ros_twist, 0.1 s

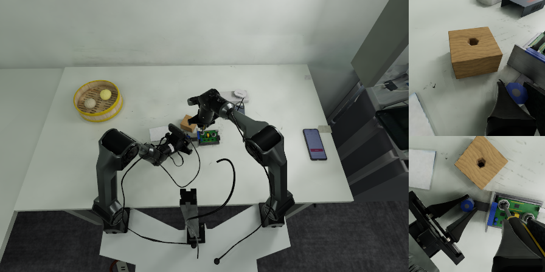R 359 -43 105, 12 8 -99, 30 -95 -4, 23. L 345 29 19, 65 -56 -52, -65 -76 0, 24. Camera -189 -16 972, 49 -3 -87, -3 -100 1

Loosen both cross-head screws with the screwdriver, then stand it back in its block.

right_twist: {linear: {x: -0.008, y: 0.000, z: 0.005}, angular: {x: -0.25, y: -0.16, z: 1.97}}
right_gripper: {position: 0.000}
left_twist: {linear: {x: 0.000, y: 0.000, z: 0.000}, angular: {x: 0.00, y: 0.00, z: 0.00}}
left_gripper: {position: 0.000}
